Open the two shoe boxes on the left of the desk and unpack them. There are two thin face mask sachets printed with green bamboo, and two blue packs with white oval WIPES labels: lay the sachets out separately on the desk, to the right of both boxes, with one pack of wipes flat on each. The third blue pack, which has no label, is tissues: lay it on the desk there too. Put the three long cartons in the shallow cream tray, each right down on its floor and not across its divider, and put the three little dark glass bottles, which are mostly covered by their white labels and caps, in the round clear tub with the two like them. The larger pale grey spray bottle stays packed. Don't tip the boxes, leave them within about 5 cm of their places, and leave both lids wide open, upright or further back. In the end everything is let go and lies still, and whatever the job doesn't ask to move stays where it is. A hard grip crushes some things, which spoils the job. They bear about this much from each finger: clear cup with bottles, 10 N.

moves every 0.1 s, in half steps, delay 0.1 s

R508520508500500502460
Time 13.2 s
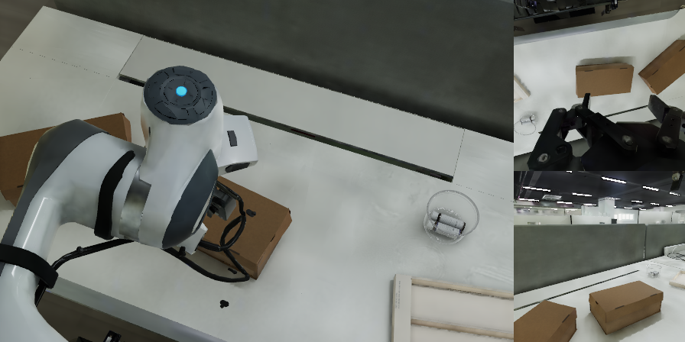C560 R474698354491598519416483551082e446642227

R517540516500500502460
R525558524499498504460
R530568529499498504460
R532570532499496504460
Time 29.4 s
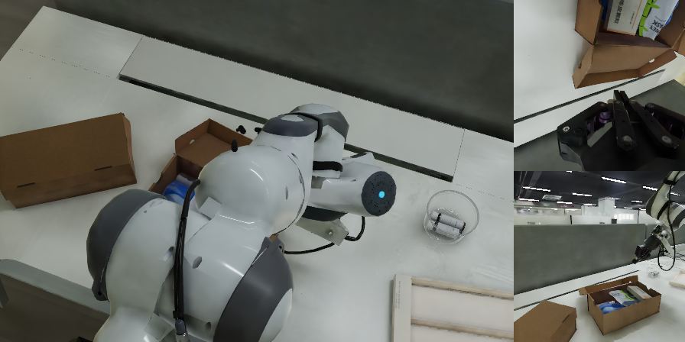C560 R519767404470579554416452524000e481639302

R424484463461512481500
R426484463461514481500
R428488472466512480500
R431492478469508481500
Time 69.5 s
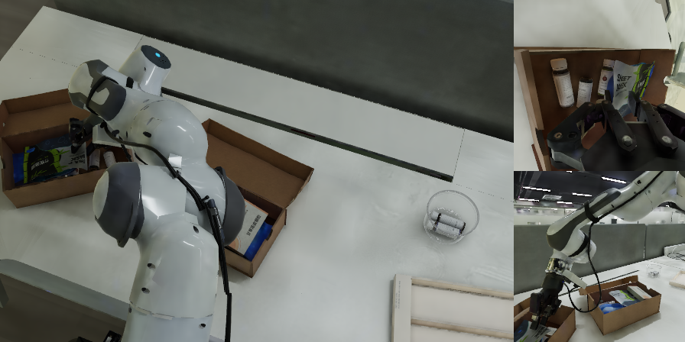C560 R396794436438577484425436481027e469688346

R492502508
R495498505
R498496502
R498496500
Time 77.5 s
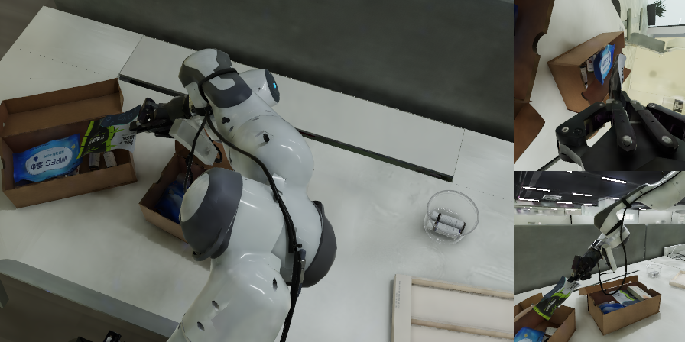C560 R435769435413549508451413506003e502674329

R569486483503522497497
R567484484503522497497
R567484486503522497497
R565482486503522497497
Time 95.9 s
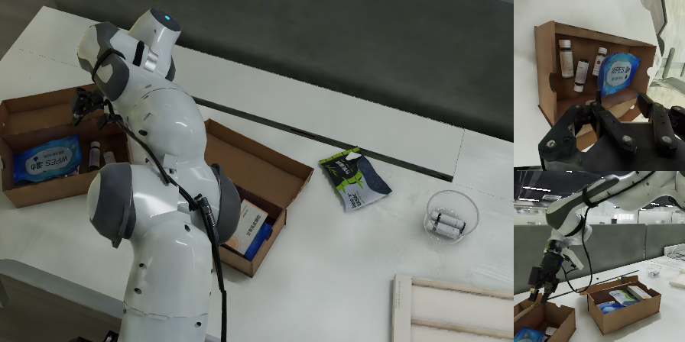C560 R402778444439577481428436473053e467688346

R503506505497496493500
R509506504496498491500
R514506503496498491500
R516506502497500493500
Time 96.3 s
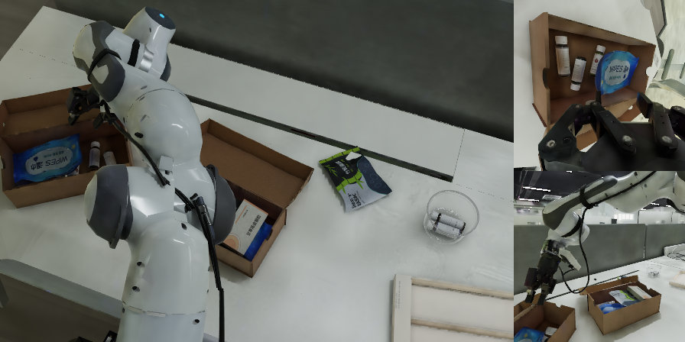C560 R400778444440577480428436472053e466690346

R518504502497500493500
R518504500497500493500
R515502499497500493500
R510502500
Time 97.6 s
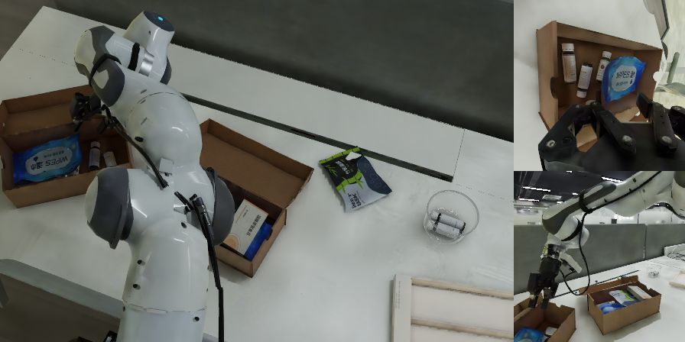C560 R400785442442578476427437474053e465694347

R459564501504500511500
R458554503506500510500
R458544503506498510500
R458532503508498508500
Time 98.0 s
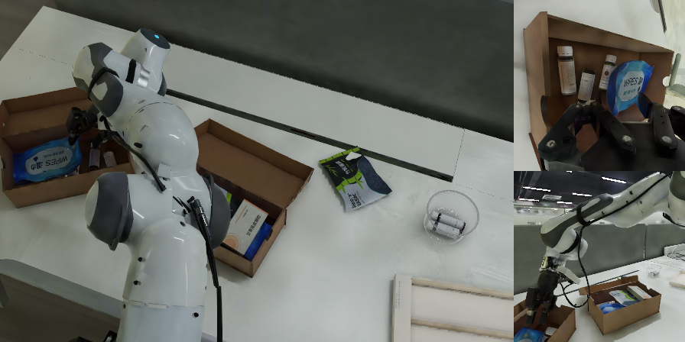C560 R395795439441576474428436476053e463700348

R456526503508500508500
R458522503509500506500
R463518502507500506500
R467516501507500506500
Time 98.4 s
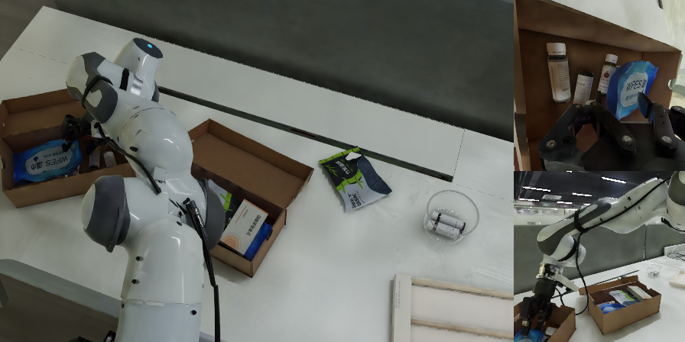C560 R390799438440576474428435475053e461702349

R474510504507500506500
R478508505507500506500
R478508505507500506500
R478508505507502506500
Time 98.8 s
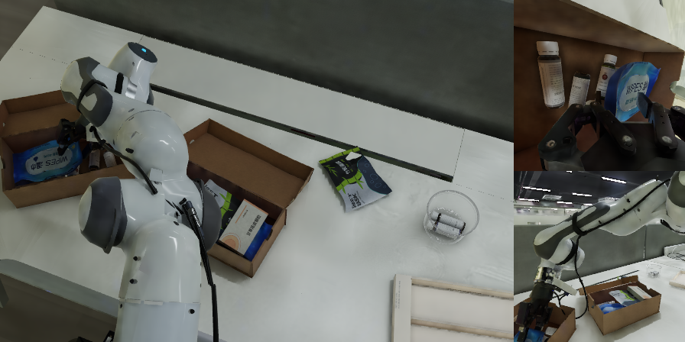C560 R388801437441576474428435475053e460703349

R476510505507502506500
R475510503507502506500
R479506503505500505500
R483504504505500505500
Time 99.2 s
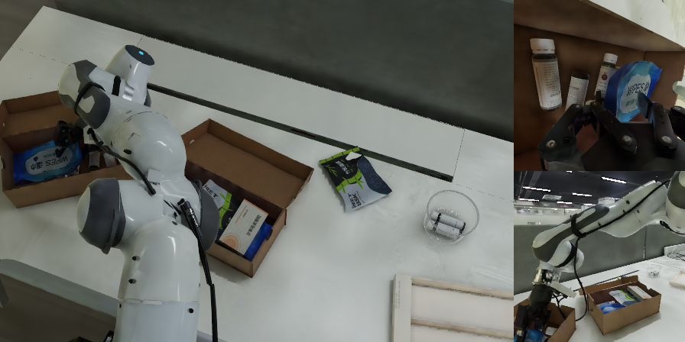C560 R386802437440576475428435474053e459704349

R488500506505500505500
R490498508505502505500
R492498508505502505500
R492498508505502505500
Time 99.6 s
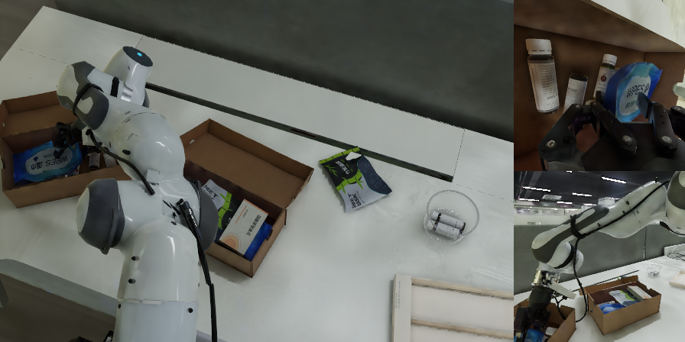C560 R386803437440576475428435474053e459704349

R490498506505500505500
R491498502505500505500
R494498501
hold
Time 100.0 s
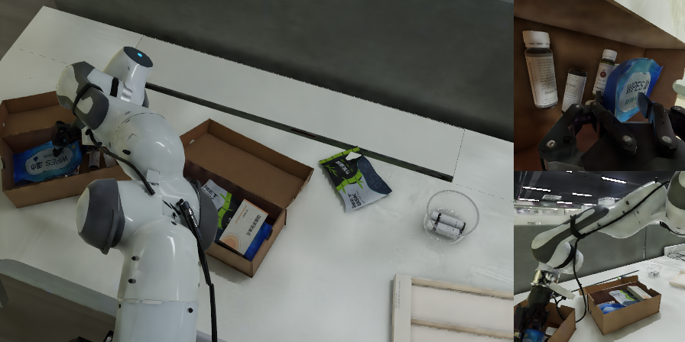C560 R385802438439576477429435473053e458704349

R499500494
R501500494
R501498494
R503496497
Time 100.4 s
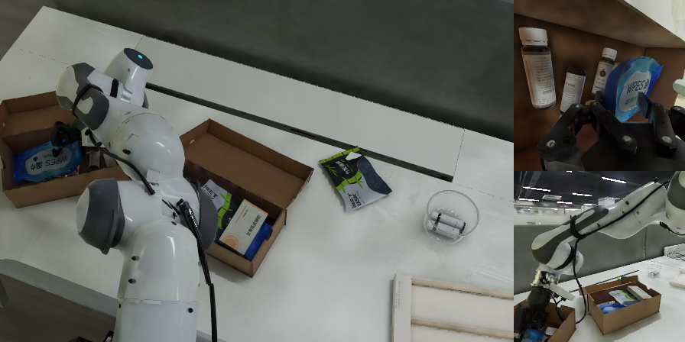C560 R384803438438575477430434473053e459704349

R503496497
R503496497
R503496497
R503496497
R503496497
R502496498
R502496500
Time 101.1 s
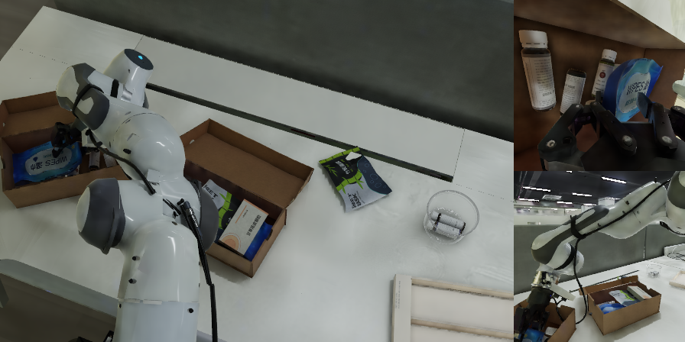C560 R384803438438575477430434473053e459704349

hold
hold
hold
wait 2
R500500500500500500460
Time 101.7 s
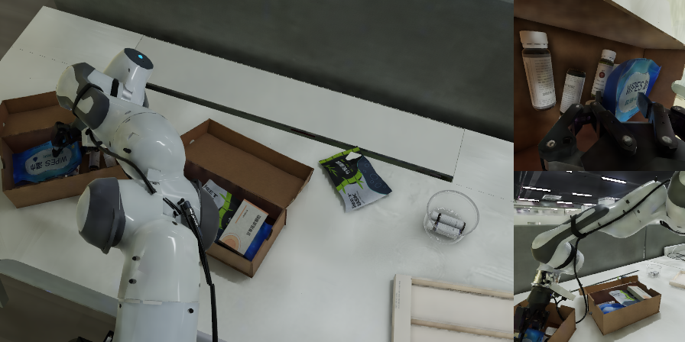C560 R385802438439575477430434473053e459703349

R500500500500500500460
R500500500500500500460
R498502500498500500460
R495504497498500500462
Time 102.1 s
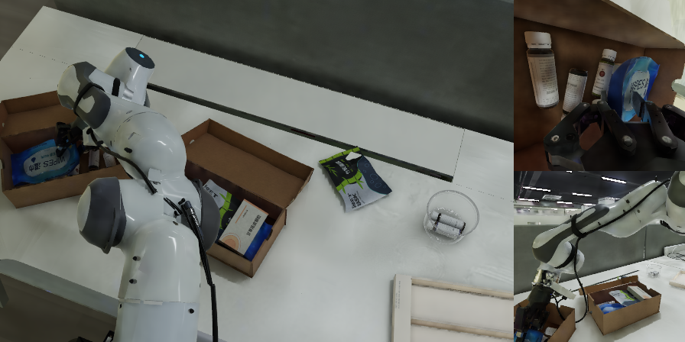C560 R385802438438576478430434473037e459703349

R495504495498500500463
R495504495498500500463
R495504495
R495504497
R497504497
R497504497
R497504497
R498504498
R498504498
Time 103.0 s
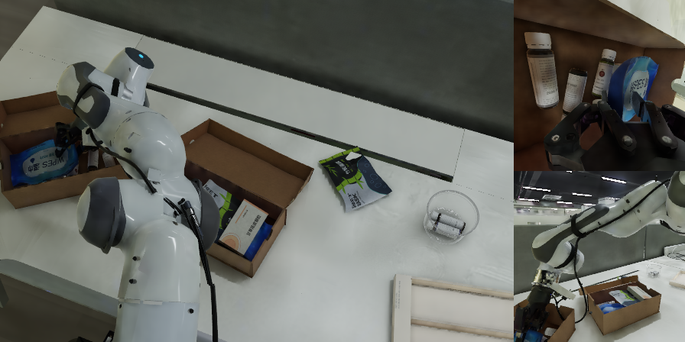C560 R385802438438575477430434473036e459703349

R500504500
R502488498
R503472497
R503454497
R505440495
R508426494500500502490
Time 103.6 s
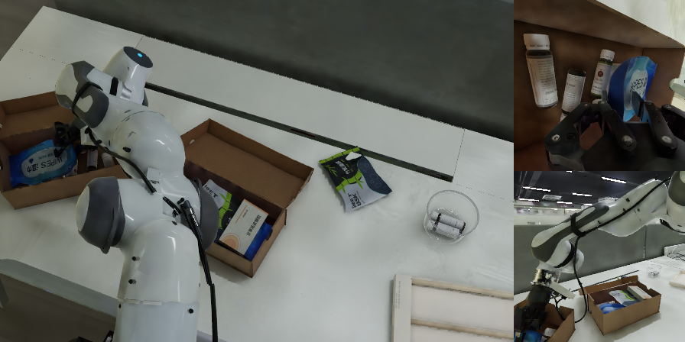C560 R384800438439576477429434473034e459701348

R512416494499500504465
R518408494496500507466
R522400495496500509468
R525396497495502511470
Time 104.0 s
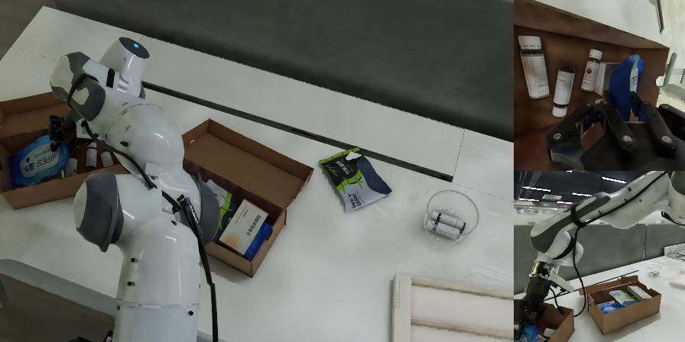C560 R384791437438574476431433473029e460696348

R527396500495502511470
R525418499496502509470
R520442500499502506490
R515462499
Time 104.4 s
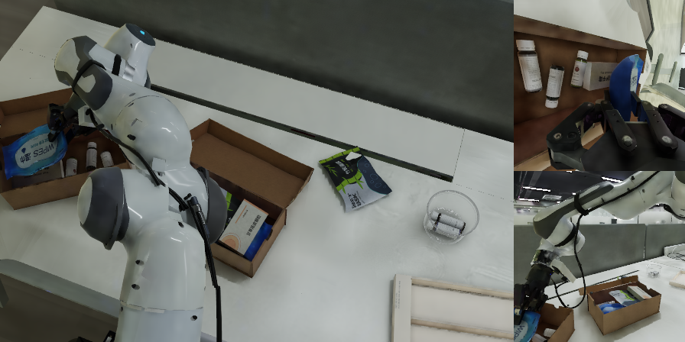C560 R386782437435572474433430474029e463692347

R510470500
R510472502
R511470505
R513472505
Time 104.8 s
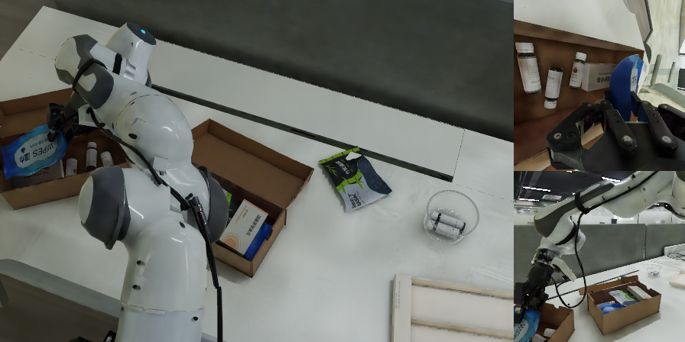C560 R386781437435571474434430474029e464691347

R512478503
R506488501
hold
R496504499
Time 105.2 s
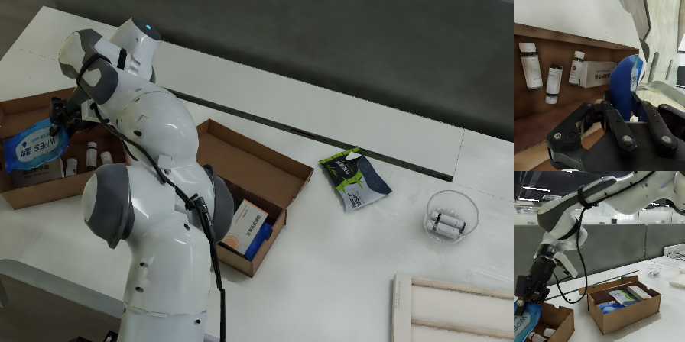C560 R388777437434571475434429474029e465689346

R496506499
R497504503
R499502506
R499502506
